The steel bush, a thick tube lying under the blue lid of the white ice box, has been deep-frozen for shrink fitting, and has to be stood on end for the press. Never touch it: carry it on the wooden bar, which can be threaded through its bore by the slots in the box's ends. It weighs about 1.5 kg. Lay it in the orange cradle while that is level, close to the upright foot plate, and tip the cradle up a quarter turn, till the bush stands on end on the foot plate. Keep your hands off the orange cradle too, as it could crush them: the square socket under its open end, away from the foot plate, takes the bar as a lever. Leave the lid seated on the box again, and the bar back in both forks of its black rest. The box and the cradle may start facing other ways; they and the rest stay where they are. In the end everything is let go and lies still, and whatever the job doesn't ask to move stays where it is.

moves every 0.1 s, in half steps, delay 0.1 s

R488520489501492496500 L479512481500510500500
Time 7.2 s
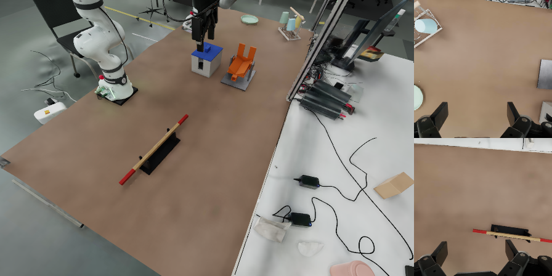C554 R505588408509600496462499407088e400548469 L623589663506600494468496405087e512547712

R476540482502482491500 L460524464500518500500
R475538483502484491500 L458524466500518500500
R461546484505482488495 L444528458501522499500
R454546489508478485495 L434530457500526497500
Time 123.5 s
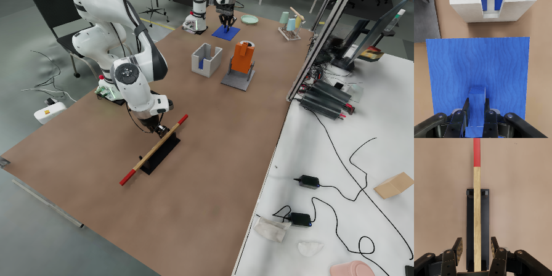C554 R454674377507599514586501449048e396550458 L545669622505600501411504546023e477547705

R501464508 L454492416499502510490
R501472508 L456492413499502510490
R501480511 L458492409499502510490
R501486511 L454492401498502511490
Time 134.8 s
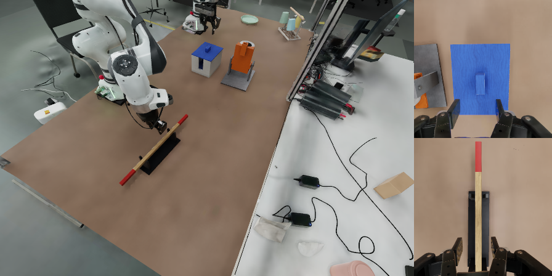C554 R455669378508599514587500450048e394549461 L511651569501600501411500546057e517556685

hold
hold
hold
hold
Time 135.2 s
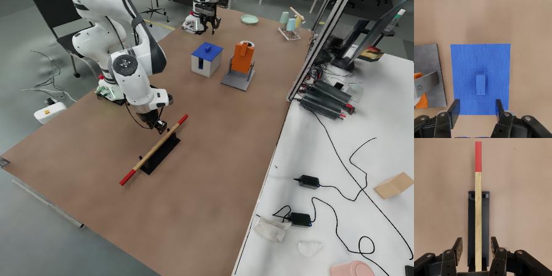C554 R455669378508599514587500450048e394549461 L511651569501600501411500546057e517556685

hold
hold
hold
hold
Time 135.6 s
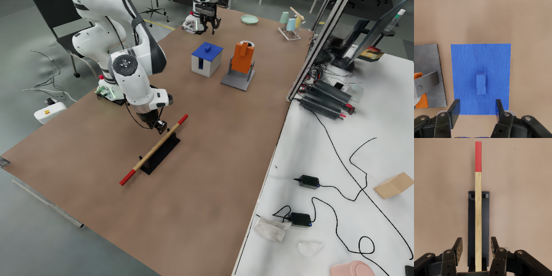C554 R455669378508599514587500450048e394549461 L511651569501600501411500546057e517556685

hold
hold
hold
hold
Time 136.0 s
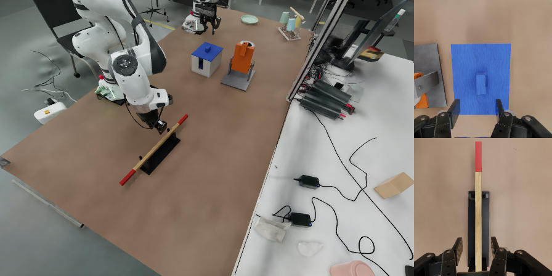C554 R455669378508599514587500450048e394549461 L511651569501600501411500546057e517556685

done
